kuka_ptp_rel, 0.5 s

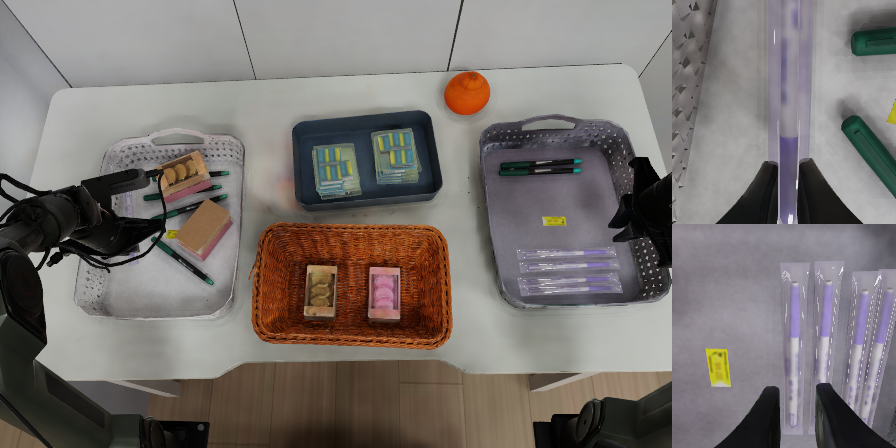R joints -24 103 -65 11 60 58, 296 -405 107, 0 17 -99, -100 0 0, 15. L joints 17 106 -54 0 30 4, 331 395 44, 15 4 -99, 21 -98 -1, 8. Camera -2 1 864, 40 4 -92, -3 -100 -6

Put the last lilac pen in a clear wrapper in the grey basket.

R: GRIP(14.7)
L: PTP_REL {A1 -0.10, A2 -0.02, A3 -0.13, A4 0.04, A5 0.10, A6 -0.15}
L: GRIP(0.0)
